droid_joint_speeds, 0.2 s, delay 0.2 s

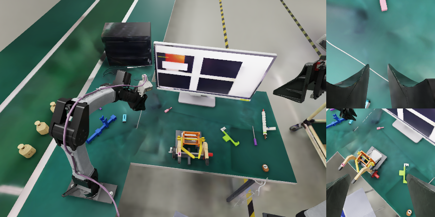R joints 22 98 146 -77 -28 1, 300 -211 475, 54 72 -43, 70 -67 -23, 87. L joints -8 104 74 -24 31 34, 423 288 115, 42 -58 -69, -79 -61 2, 28. Camera -141 80 869, 60 11 -79, 18 -98 0

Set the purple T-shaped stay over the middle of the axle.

[0.00, 0.00, 0.00, 0.00, 0.00, 0.00, 0.00, 0.18, 0.10, 0.18, -0.28, -0.14, 0.13, 0.63]
